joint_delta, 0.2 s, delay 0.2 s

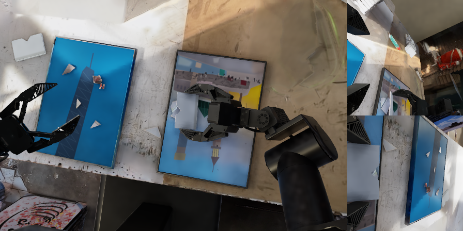R joints -4 -27 29 -50 10 -40 53, 247 -109 35, 3 82 -56, 100 0 5, 94. L joints 41 32 -8 -94 -14 -39 -10, 227 140 178, 68 -67 -30, -73 -58 -36, 82. Camera 188 -178 850, 5 11 -99, 14 -98 -10

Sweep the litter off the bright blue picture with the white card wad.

R502572538492537516471460 L257524422749267250552447
